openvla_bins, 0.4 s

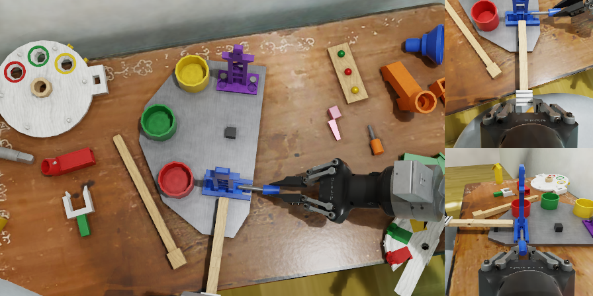R 82 66 832, -83 4 56, 12 -96 24, 14. L -20 235 787, 7 -4 100, 99 14 -6, 30. Camera 864, -2 -23 -97

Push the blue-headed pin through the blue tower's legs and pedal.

128 128 128 128 128 128 0 128 125 130 129 128 127 0
